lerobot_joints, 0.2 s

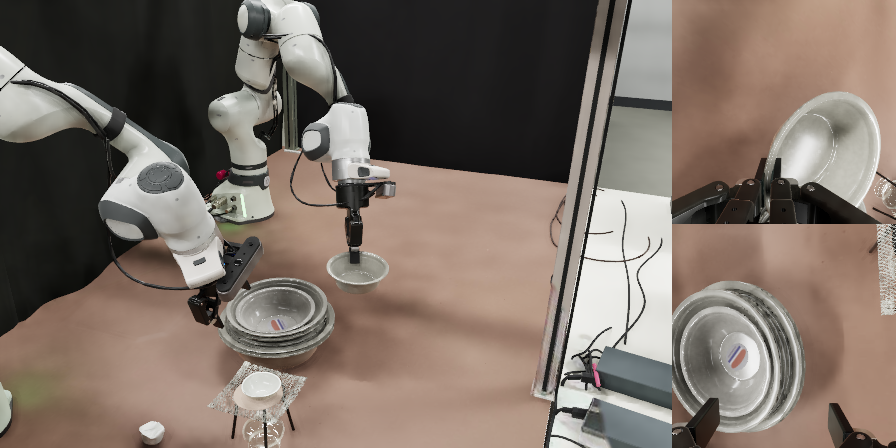R joints 33 -8 0 -148 39 150 7, 392 -219 185, 5 41 -91, -12 -90 -42, 88. L joints -17 20 -23 -122 -13 164 -54, 522 94 163, 21 -40 -89, 43 -78 45, 7. Camera 984 -1109 860, -35 83 -43, 92 39 0
{"right_j1.pos": 33.2, "right_j2.pos": -8.2, "right_j3.pos": 0.3, "right_j4.pos": -147.5, "right_j5.pos": 39.0, "right_j6.pos": 150.5, "right_j7.pos": 6.9, "right_grip.pos": 100, "left_j1.pos": -16.8, "left_j2.pos": 20.0, "left_j3.pos": -23.2, "left_j4.pos": -121.5, "left_j5.pos": -12.9, "left_j6.pos": 163.6, "left_j7.pos": -53.8, "left_grip.pos": 8}

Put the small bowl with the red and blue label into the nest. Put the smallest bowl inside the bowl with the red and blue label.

{"right_j1.pos": 33.3, "right_j2.pos": -8.0, "right_j3.pos": 0.3, "right_j4.pos": -147.2, "right_j5.pos": 39.2, "right_j6.pos": 150.8, "right_j7.pos": 6.7, "right_grip.pos": 100, "left_j1.pos": -21.2, "left_j2.pos": 19.3, "left_j3.pos": -22.6, "left_j4.pos": -122.7, "left_j5.pos": -10.9, "left_j6.pos": 164.1, "left_j7.pos": -56.7, "left_grip.pos": 0}
